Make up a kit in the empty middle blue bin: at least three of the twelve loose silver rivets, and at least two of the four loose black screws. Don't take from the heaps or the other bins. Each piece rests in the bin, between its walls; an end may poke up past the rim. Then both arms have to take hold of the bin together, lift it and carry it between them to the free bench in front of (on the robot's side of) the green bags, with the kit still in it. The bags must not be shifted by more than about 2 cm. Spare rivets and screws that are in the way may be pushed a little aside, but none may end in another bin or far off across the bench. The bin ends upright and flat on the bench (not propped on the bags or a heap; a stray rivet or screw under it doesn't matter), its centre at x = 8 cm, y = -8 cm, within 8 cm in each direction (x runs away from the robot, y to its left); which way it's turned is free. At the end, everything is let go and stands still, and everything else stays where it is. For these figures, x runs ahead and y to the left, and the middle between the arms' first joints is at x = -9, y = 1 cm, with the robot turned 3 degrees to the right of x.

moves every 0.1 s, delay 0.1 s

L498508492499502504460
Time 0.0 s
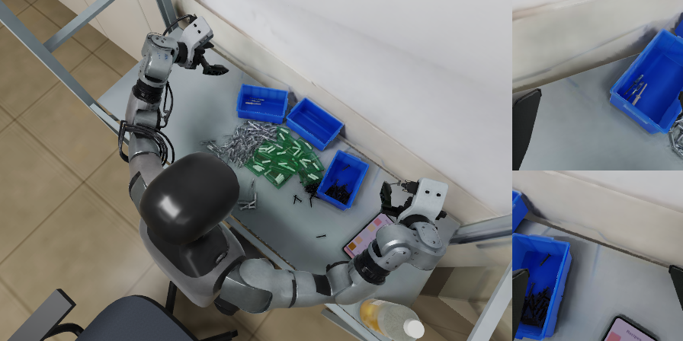C573 R584671294521560577596503472082e547666243 L480675382570562535547497412082e435668335

L496517484498503507460
L495524475497505510460
L495524471497506511467
L495522472498506510479
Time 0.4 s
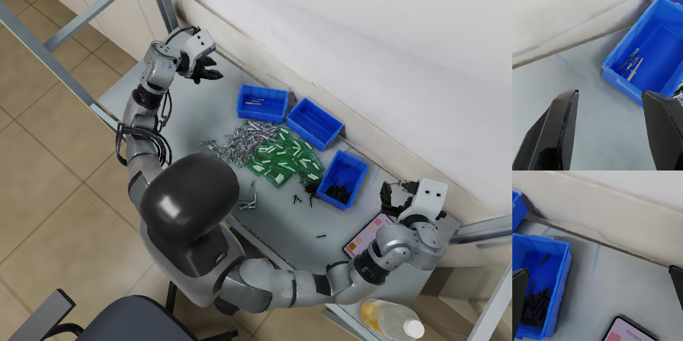C573 R584671294521560577596503472082e547666243 L479683376564571530544498410031e433670334

L495523472498506510492
L494524472497506511500
L495523472497506510500
L494524472497506511500
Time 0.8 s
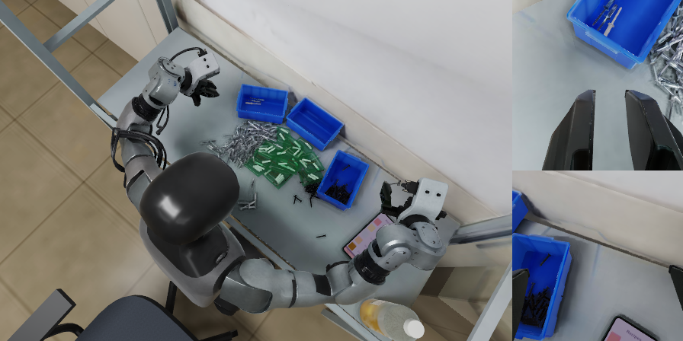C573 R584671294521560577596503472082e547666243 L476693366555580522537500407017e429673331

L496525469496507511500
L497524469496507510500
L496526470496506510500
L495525472496505510500
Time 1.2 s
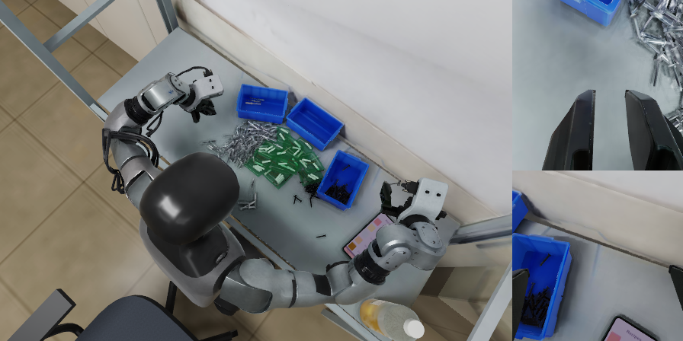C573 R584671294521560577596503472082e547666243 L474702356545588515530501405017e424670329

L495522476496505509500
L495518480497504508500
L495515484498503508500
L496513486497503507500
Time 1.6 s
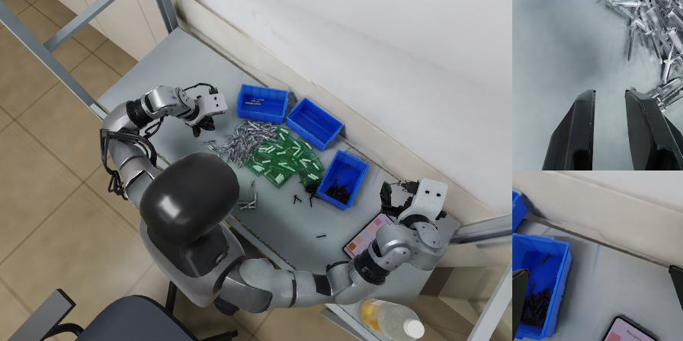C573 R584671294521560577596503472082e547666243 L473709348536593510524501403017e423670329

L497510489497503506500
L497508492498502505500
L497507493499502505500
L497506494499501504500e500491501
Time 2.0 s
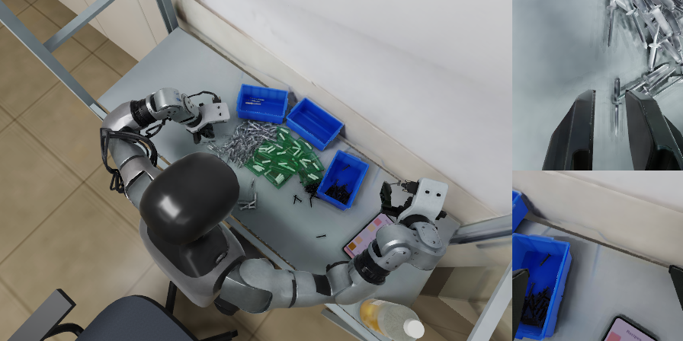C573 R584671294521560577596503472082e547666243 L472712344530595506520500402017e424669330

L497506494499501504500e499490501
L498506494498501503500
L500504495
L500502499
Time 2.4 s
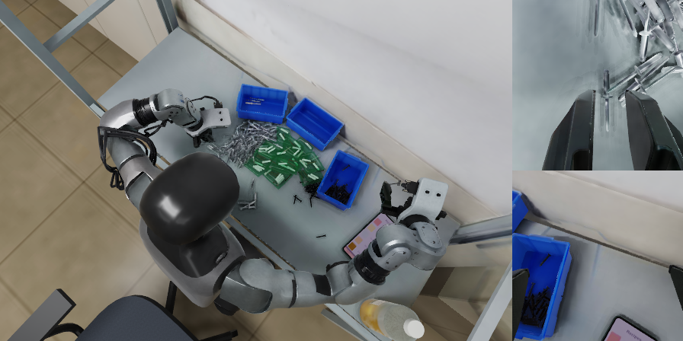C573 R584671294521560577596503472082e547666243 L471714342525597504518499402017e424666330

Le500494500
Le499494500
hold
hold
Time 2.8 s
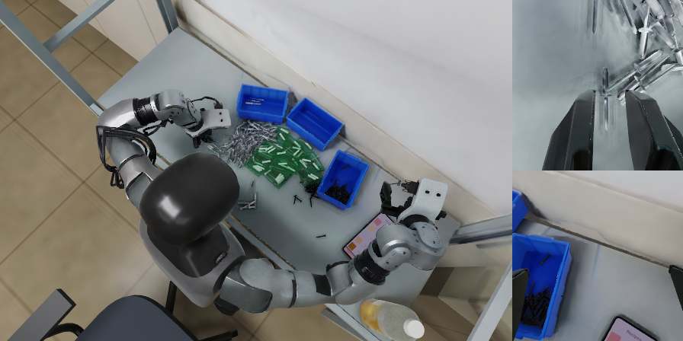C573 R584671294521560577596503472082e547666243 L471715342524597503517499402017e424665330

hold
hold
hold
hold
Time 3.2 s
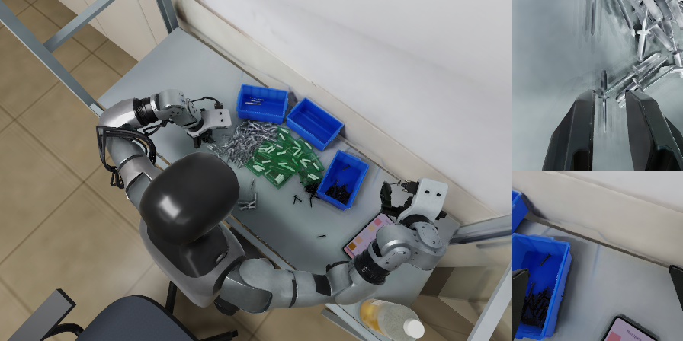C573 R584671294521560577596503472082e547666243 L471715342525597503518499402017e424665330

hold
hold
L492503499500499501500
L485505498500498501500
L488504498
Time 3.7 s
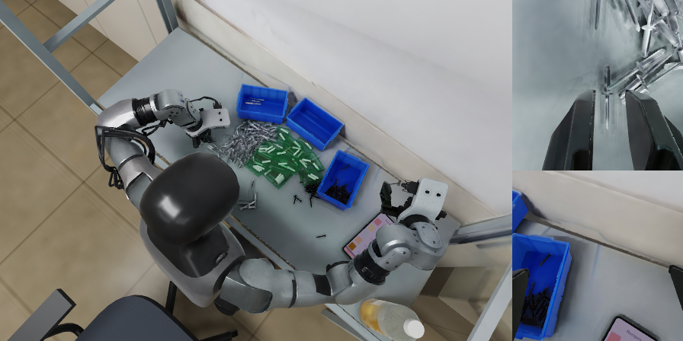C573 R584671294521560577596503472082e547666243 L469716342523597503520498402017e423664329

L497502500502500497500e491482492
L499504501502500497500e494484494
L495508499
L498508497
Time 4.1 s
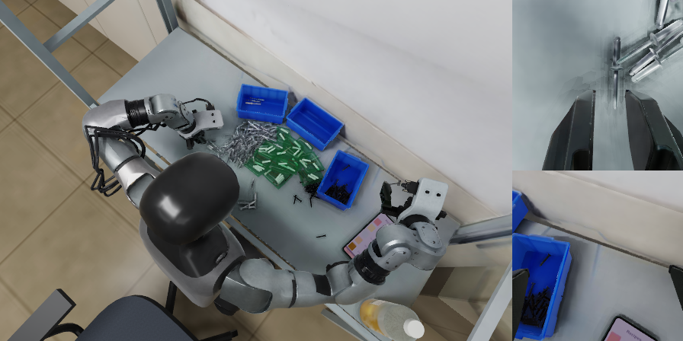C573 R584671294521560577596503472082e547666243 L465718342523597505522500402017e419658326

L500506500501499498500
L501506502
L501507501
L502507500500499500500
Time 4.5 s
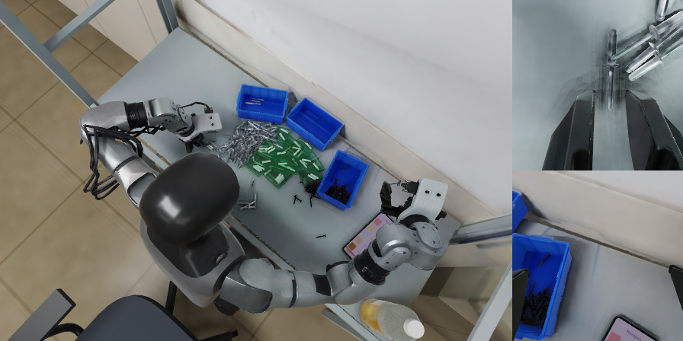C573 R584671294521560577596503472082e547666243 L465720341525597504523498403017e418658325

L499506500
L497505500
L495504500
L495504499
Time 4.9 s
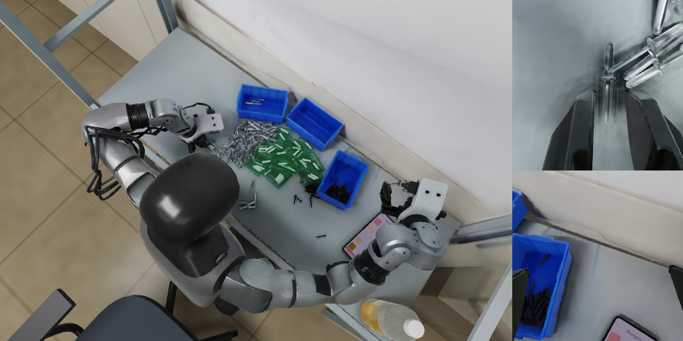C573 R584671294521560577596503472082e547666243 L466721341526596505523498403017e418660326

L495503499
L495503499
L495503499
L495503499
R494504501499497499460 L495503499500500502483
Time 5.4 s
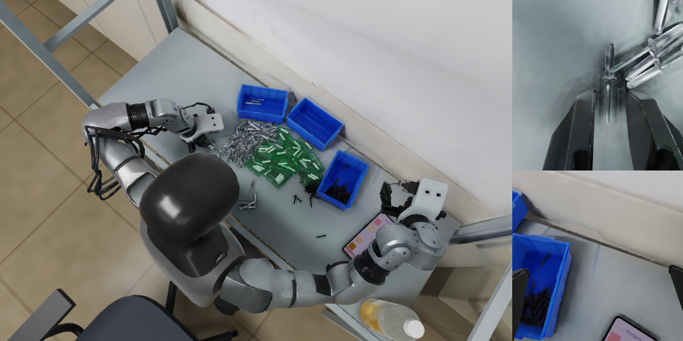C573 R584671294521560577596503472082e547666243 L466721341527596505523498403017e418660326

R489508501497494499460 L495503499500500502483
R480513502495488498460 L497503497499500501494
R475515504494484497465 L497503497
R472517504493482496477e498503485 L496492497499501502500
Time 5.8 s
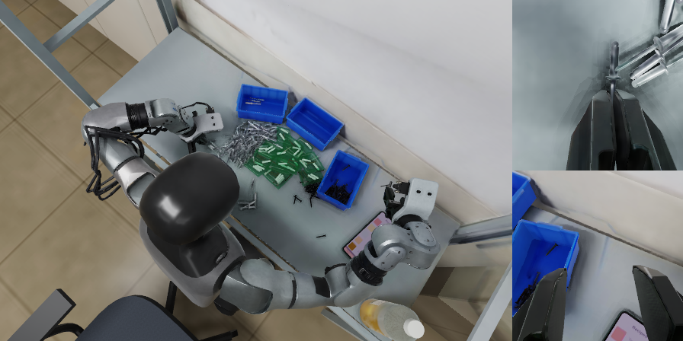C573 R580675294515564576598501480031e546668242 L466721342526596506524500403001e418659326

R471517505493482496491e498501485 L496481498500502503500
R472516504493483497500 L502468498501505503499
R473515505495484498500 L509461498503508502499
R480511503496488497500 L506466497502508503499
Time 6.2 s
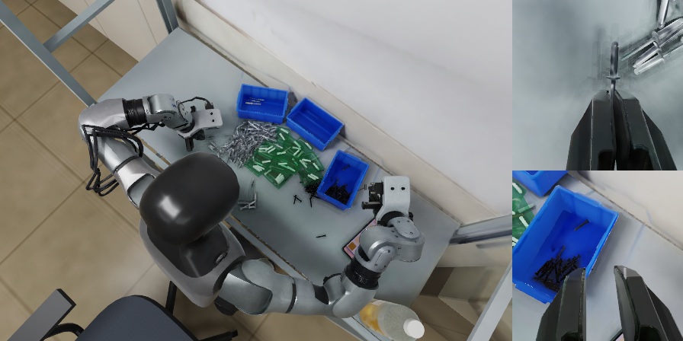C573 R571682295502570571600497500015e546669237 L466713343525596509520504402002e420656326

R481511502496488497500 L508479496501507506499
R480512503495488498500e499496492 L518485500502507507499
R481512502495489498500e500493491 L520491500501506507499
R480513502495488499500 L516504501500504510499
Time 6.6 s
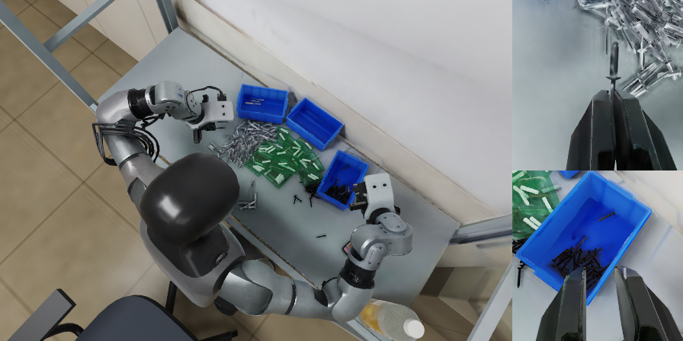C573 R564686296495574567599494515015e545670236 L476700344527595514509512401002e427657332

R479514503495488499500 L522513501499505509499
R482513502496489498500 L527508504502505505499
R482513501496489498500 L530505508504505503499
R481513502495488498500e500495497 L534501511506506501499
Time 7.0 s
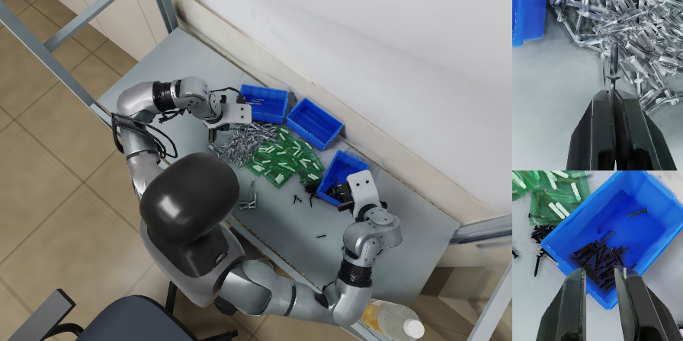C573 R557691296487578561596493529015e545669234 L485702344521597513500513401002e439655336

R482512502496489498500e501493497 L535500511507507500499
R481513502495489498500 L535499512507506499499
R479513503496488499500 L538498513507507497499e526490499
R482512502496489498500 L538496511507507496499e524487497
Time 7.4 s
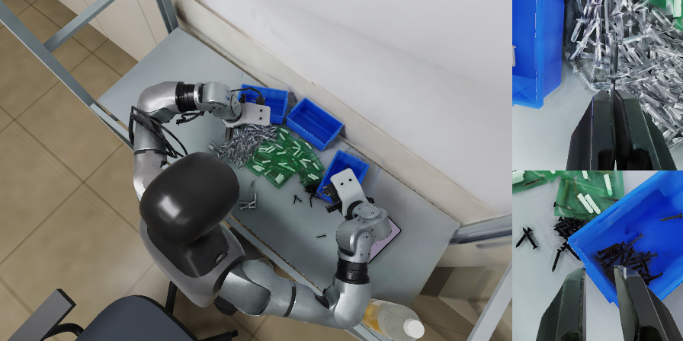C573 R551696297481582553591494542015e545668234 L497703347522596517492519402002e450655337

R483513502496488498500 L538498512507507496499
R483513502495488498500 L540501509506508496499
R485512502496489497500 L539498511507508495499
R485514502496489497500e502496505 L539496512507509493499
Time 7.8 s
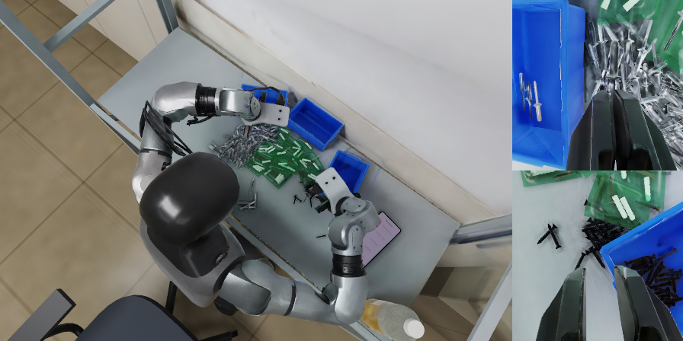C573 R544700297475586545583495555015e546668236 L510704349527594520484525405002e459653336

R485516502496489497500e502496506 L542494512507510492499
R486516502495489498500 L541494511507509492499
R486517501495489499500 L540494511507509492499
R489516502496490498500 L537494510506509493499
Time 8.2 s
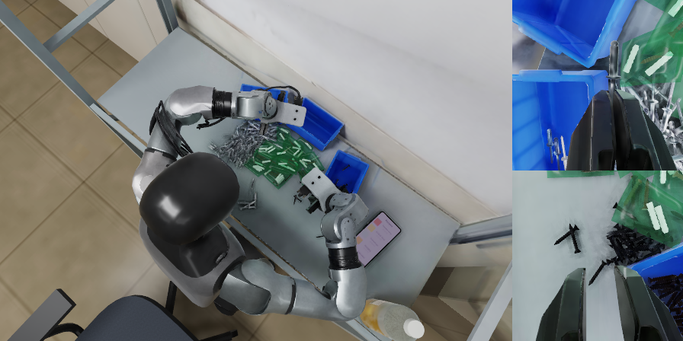C573 R539706297472589536575497566015e546668238 L522705352536591522477532408002e466654335

R492514501497492498500 L534495509506509493499
R494511502498493498500 L528495508505507494499
R497509502498494498500 L523496507504506494499
R498507502498494498500 L519498504504506495499
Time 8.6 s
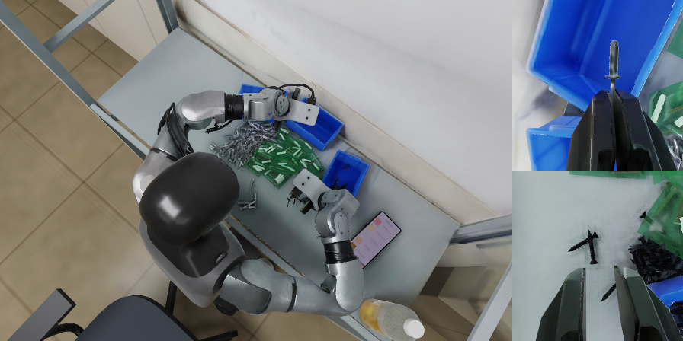C573 R535711297470591529567499574015e546669240 L533705355544587523472537412002e471656332

R499505502498495498500 L515498504504506496499
R499504502499496499500e502494505 L514497502503506496499
R499503502499497499500e502494504 L513496502503505497499
R498503501499497500500 L512496501503505497499
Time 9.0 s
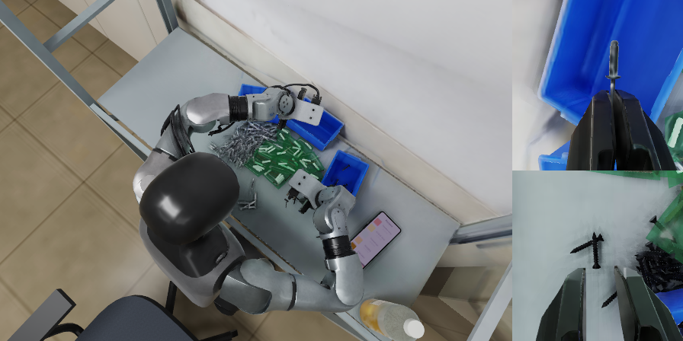C573 R534713297470592524563500578015e546669242 L537706356549584522469541414002e473658332

R497504502499497500500 L512497501503505497499
R499502503500497500500 L510497501502504497499
R500501503 L508497500502503498499
R502499503 L505496500
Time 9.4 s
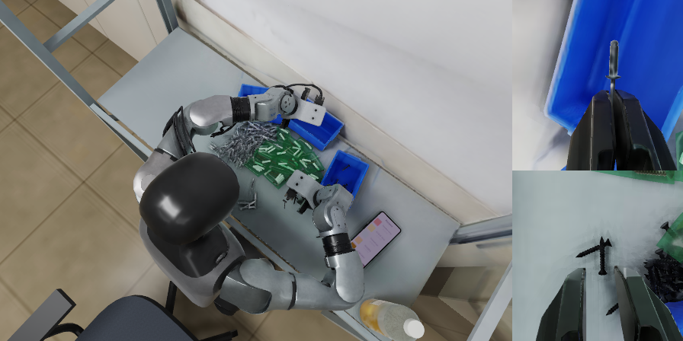C573 R533715297469593521560502580015e546668243 L540706357553582521467543416002e474659331

R501498503 L504496499
R501498503 L503496499
R501497503 L503496499
R502497502 L503496499
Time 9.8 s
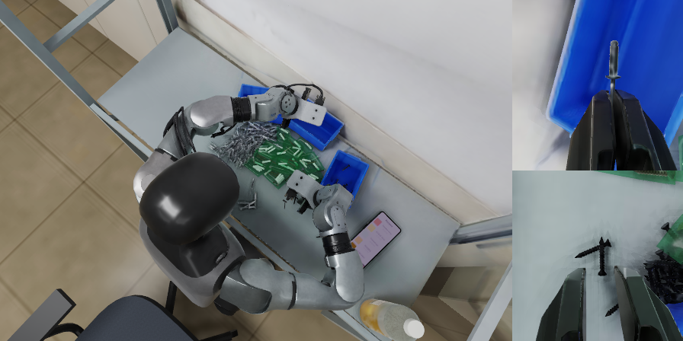C573 R533715297469593521559502581015e546668243 L540706357553582521466543416002e475659331

R502498502 L503496500
R501499501 L502496500
L501497500
hold
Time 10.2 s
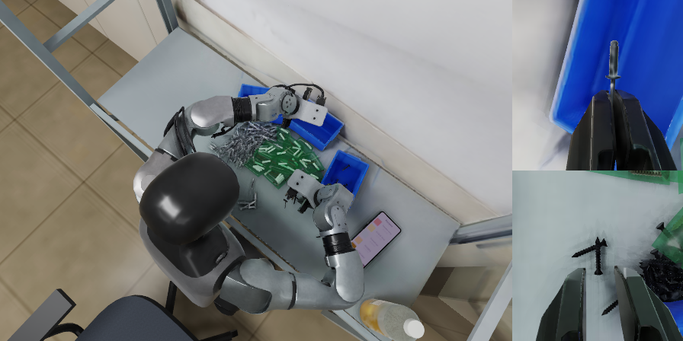C573 R534715298469592522559501580015e546668243 L541705357553582522466544417002e475659330

hold
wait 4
R500505500 L503508502
R500510500 L505516504
R500510499 L504515504
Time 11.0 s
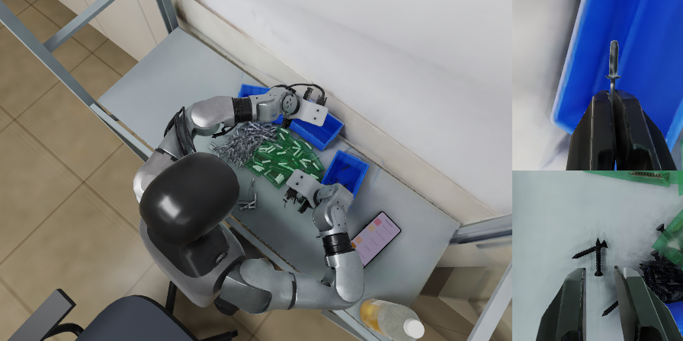C573 R533715298469592522559501580015e546669243 L542706357554582522466544417002e476659330

R500511499499499500500 L502515506
R500511499 L503514504
R500511499 L503516503
R499509498 L501512505
